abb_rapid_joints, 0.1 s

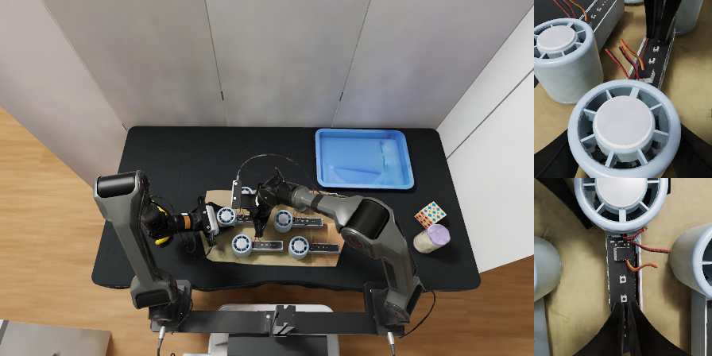R joints 54 122 -84 8 44 -40, 247 76 60, 3 25 -97, 100 -2 2, 0. L joints 11 122 -23 79 -60 8, 250 165 30, 30 -80 -52, -95 -32 -5, 59. Camera -110 30 1013, 46 1 -89, 2 -100 0
T_ROB_R: MoveAbsJ [53.7,121.7,-83.6,8.2,44.0,-40.2], vmax, fine, tool0;
T_ROB_R: g_MoveTo 0.0;
T_ROB_L: MoveAbsJ [10.9,121.6,-23.4,78.7,-59.8,8.0], vmax, fine, tool0;
T_ROB_L: g_MoveTo 58.9;

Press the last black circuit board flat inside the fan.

T_ROB_R: MoveAbsJ [53.8,121.6,-81.8,8.3,41.6,-40.5], vmax, fine, tool0;
T_ROB_L: MoveAbsJ [11.0,121.7,-23.3,78.7,-59.2,7.7], vmax, fine, tool0;
T_ROB_L: g_MoveTo 17.7;
